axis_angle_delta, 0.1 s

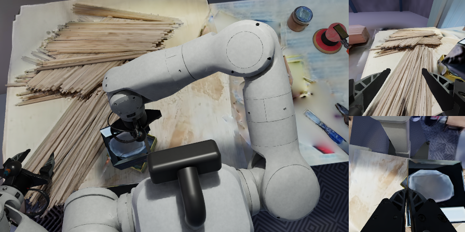R 234 81 179, -22 -6 -97, -12 99 -4, 2. L 250 413 164, 76 -28 -59, -34 -94 0, 82. Camera -2 29 1095, 29 -6 -95, -21 -98 0

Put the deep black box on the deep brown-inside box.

right position: 0.1 0.1 0.6; rotation: 0.56 -0.39 -0.73 0.3; gripper: 0.0
